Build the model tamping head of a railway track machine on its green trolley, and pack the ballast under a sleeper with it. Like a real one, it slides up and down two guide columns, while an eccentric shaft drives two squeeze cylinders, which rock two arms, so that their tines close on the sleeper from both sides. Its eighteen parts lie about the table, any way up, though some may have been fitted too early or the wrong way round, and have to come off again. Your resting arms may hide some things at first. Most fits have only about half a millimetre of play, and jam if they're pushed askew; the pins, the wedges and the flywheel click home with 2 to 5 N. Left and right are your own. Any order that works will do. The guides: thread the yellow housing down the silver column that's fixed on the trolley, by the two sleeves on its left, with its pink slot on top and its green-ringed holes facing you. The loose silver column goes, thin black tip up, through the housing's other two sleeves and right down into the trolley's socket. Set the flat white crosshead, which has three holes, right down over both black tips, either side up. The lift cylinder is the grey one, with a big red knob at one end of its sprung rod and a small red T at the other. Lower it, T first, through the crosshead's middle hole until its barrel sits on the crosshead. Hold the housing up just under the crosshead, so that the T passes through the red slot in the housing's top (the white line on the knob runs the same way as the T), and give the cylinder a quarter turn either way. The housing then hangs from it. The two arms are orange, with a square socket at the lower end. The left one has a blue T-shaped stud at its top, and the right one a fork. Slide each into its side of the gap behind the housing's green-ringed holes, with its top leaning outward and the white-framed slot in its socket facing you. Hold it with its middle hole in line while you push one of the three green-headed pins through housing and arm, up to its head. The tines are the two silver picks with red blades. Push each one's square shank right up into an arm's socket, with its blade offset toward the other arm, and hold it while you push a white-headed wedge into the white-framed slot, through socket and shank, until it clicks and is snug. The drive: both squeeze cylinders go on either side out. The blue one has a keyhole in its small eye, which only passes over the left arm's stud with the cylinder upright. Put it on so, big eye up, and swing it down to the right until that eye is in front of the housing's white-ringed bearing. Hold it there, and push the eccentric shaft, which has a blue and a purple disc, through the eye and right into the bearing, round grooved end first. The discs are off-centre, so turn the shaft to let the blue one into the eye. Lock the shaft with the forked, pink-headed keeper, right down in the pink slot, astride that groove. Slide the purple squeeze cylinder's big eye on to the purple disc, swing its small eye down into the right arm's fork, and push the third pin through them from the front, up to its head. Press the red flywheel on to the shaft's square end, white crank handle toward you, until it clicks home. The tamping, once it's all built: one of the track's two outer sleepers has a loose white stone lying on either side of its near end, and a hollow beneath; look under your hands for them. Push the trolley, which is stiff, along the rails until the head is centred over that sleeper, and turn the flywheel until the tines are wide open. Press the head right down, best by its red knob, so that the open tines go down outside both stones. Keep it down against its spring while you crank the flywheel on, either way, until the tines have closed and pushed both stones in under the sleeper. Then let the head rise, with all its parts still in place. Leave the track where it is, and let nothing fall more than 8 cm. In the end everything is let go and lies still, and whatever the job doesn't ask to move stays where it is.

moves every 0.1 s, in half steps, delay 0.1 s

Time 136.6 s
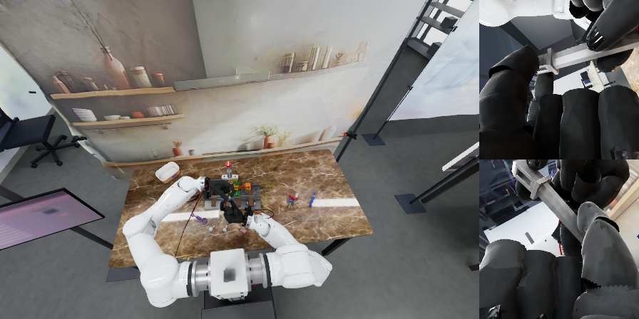C552 R476736375462468587586522546011e579749296 L483720371551485415586520548009e386714327

hold
L500500500500500500520
L500500500500500500520
L500500500500500500513
hold
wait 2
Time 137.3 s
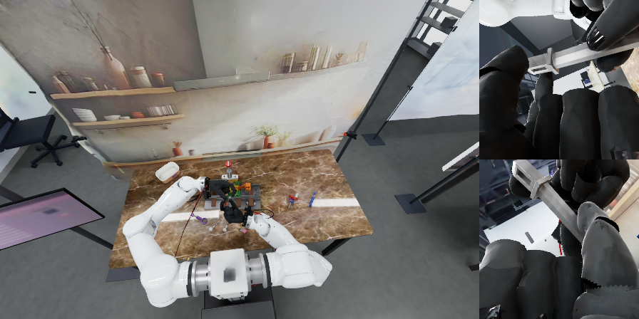C552 R476736375462468587586522546011e579749296 L483720371551485415586520548023e386713327

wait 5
L493470509502498502512
L488440519503498506512
L467452511510496519507
L452482498515492530500
L445506491517492536500
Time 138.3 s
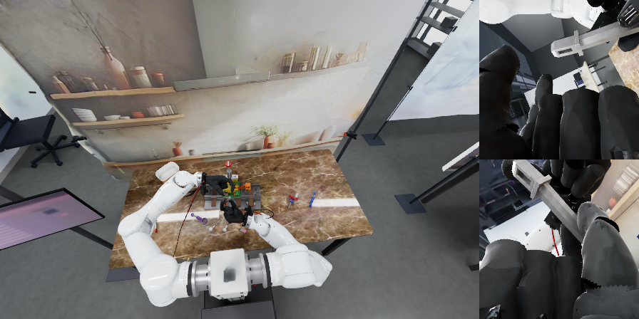C552 R476736375462468587586522546011e579749296 L479713373554493416582526551033e383708326

L449514487517492536500
L453518486519494534500
L453520488521494532500
L455522488521494532500
L457522488523494532500
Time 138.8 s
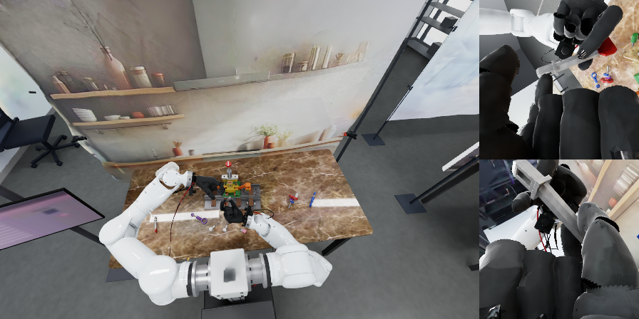C552 R476736375462468587586522546011e579749296 L467718370557524421568540561034e373699317

L461524486523496530500
L463526487525498530500e481492466
L463530487526500528500e483496466
L465528485526502526500
L467534485528502527500
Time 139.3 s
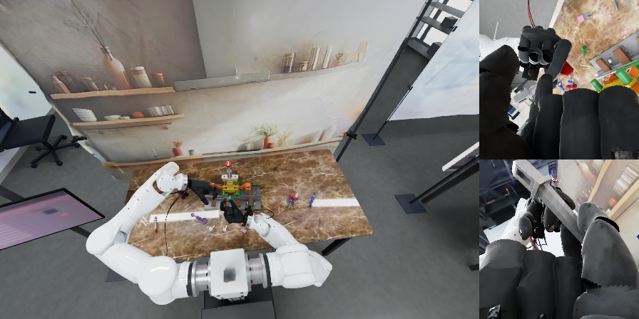C552 R476736375462468587586522546011e579749296 L457725367547555431556542572034e368695309

L471532487530504525500
L471536485530506525500
L473540486530508523500
L475542484530510521500
L477546484528512521500
